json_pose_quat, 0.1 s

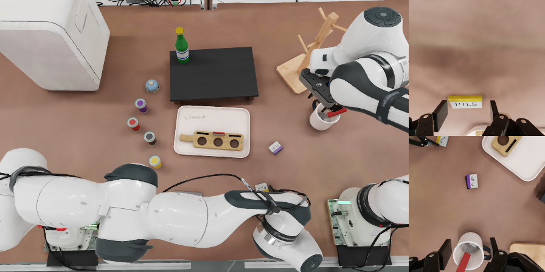R 307 -336 262, 0 0 -100, 82 58 0, 58. L 61 -180 18, 65 19 -74, -25 97 2, 61. Camera -96 26 1037, 35 1 -94, -1 -100 -2
{"right": {"position": [0.307, -0.336, 0.262], "rotation": [0.001, -0.461, -0.888, -0.002], "gripper": 0.058}, "left": {"position": [0.061, -0.180, 0.018], "rotation": [0.359, -0.113, 0.925, 0.057], "gripper": 0.061}}

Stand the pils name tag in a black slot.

{"left": {"position": [0.061, -0.184, 0.014], "rotation": [0.356, -0.116, 0.926, 0.047]}}
